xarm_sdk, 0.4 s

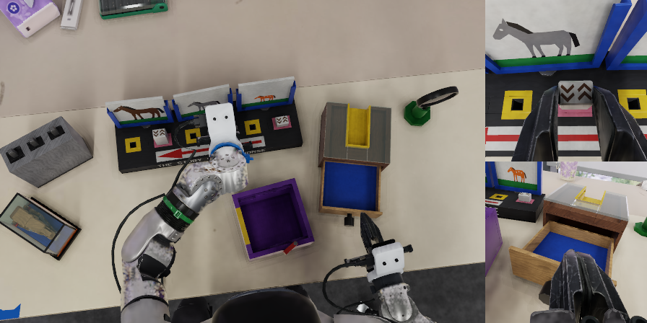R 193 -219 80, 98 13 -16, 15 -98 10, 0. L 403 22 73, 76 4 -65, 5 -100 0, 25. Camera 70 17 958, 28 -3 -96, -11 -99 0
right.set_servo_cartesian([192.6, -219.5, 80.0, 147.1, -79.1, 40.9])
right.set_gripper_position(0)
left.set_servo_cartesian([402.5, 22.3, 72.9, -179.9, -49.6, 2.9])
left.set_gripper_position(258)

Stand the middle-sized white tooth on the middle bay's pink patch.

right.set_servo_cartesian([180.5, -228.2, 52.6, 175.6, -73.1, 6.8])
left.set_servo_cartesian([402.5, 22.3, 72.9, -179.9, -49.5, 2.9])
left.set_gripper_position(0)
